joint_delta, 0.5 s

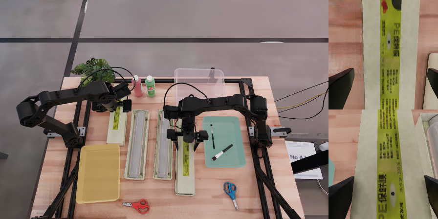R joints -9 117 87 -67 -42 -99, -54 -85 96, -67 3 -74, 4 100 0, 70. L joints 30 82 56 -60 -11 -60, 141 256 99, 19 0 -98, -1 -100 -1, 79. Camera -301 16 1025, 43 0 -90, 0 -100 0

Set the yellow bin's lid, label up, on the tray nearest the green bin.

R504508482524475504459 L500500500500500500501
